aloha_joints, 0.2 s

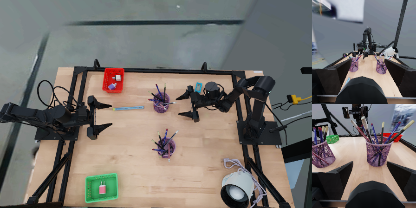R joints -34 109 22 66 -41 -13, 123 -102 67, -12 95 -29, 99 11 -5, 80. L joints -7 4 1 6 -17 -1, 15 218 208, 14 -99 6, -99 -14 3, 80. Camera -292 24 1036, 40 -1 -92, 2 -100 2
[-0.126, 0.069, 0.023, 0.113, -0.292, -0.015, 1.00, -0.602, 1.908, 0.381, 1.151, -0.714, -0.225, 1.00]

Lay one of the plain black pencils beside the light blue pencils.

[-0.126, 0.069, 0.023, 0.113, -0.292, -0.015, 1.00, -0.609, 1.957, 0.441, 1.117, -0.709, -0.234, 1.00]
